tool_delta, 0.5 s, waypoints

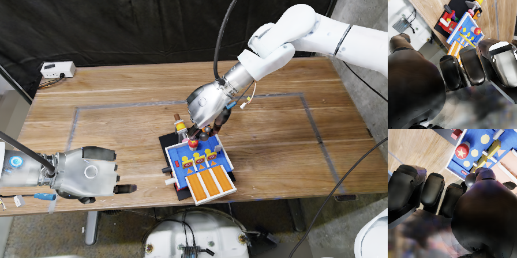R 29 589 370, 0 100 1, 98 0 19, 25, tips -17 -148 238, -17 -183 240, 3 -143 142, 23 -147 143, 40 -148 124. L -189 531 192, -10 96 28, 94 -1 34, 71, tips -52 128 234, -53 210 234, -19 151 138, 1 153 133, 18 163 120. Camera 875, 0 83 55, 100 0 0

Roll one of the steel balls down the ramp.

R397470532500501486475t500500500m500500500r500500500 L500500500500500500502t500501500m500500500
